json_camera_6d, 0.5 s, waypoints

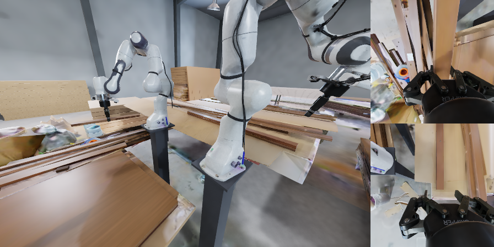R 630 -46 609, -22 78 59, 77 -23 59, 87. L -656 -33 1017, 1 94 34, 54 28 -79, 53. Camera 737, 1 -93 -36
{"right": {"position": [0.630, -0.046, 0.609], "rotation": [-0.594, -0.586, 0.551, 0.775, -0.232, 0.588], "gripper": 0.087}, "left": {"position": [-0.656, -0.033, 1.017], "rotation": [0.839, -0.195, 0.507, 0.544, 0.284, -0.790], "gripper": 0.053}}

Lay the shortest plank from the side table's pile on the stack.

{"right": {"position": [0.630, -0.046, 0.609], "rotation": [-0.594, -0.586, 0.551, 0.775, -0.232, 0.588], "gripper": 0.087}, "left": {"position": [-0.560, -0.150, 1.172], "rotation": [0.900, -0.153, 0.409, 0.437, 0.326, -0.839], "gripper": 0.020}}
